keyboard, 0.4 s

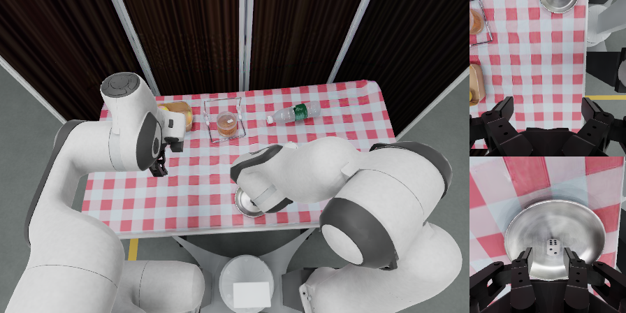R 65 1027 319, -32 95 5, -20 -1 -98, 40. L -204 740 338, 1 100 1, 1 1 -100, 85. Camera 1066, -1 91 42, 100 1 0

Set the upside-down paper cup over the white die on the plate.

R> d25 r53 w34 k1 l4 z38
